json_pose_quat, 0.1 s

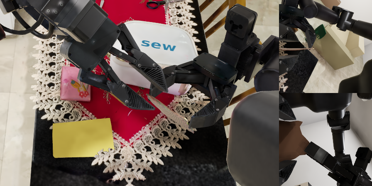R 292 10 158, -60 78 15, 74 62 -26, 85. L 303 42 188, -37 -77 -52, -67 61 -43, 30. Camera 1 196 697, 50 -22 -84, -12 -98 18
{"right": {"position": [0.292, 0.010, 0.158], "rotation": [0.718, -0.362, -0.543, -0.243], "gripper": 0.085}, "left": {"position": [0.303, 0.042, 0.188], "rotation": [0.332, 0.257, -0.833, 0.362], "gripper": 0.030}}

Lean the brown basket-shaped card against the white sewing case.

{"right": {"rotation": [0.718, -0.361, -0.543, -0.243], "gripper": 0.073}, "left": {"position": [0.301, 0.042, 0.187], "rotation": [0.334, 0.257, -0.832, 0.360]}}
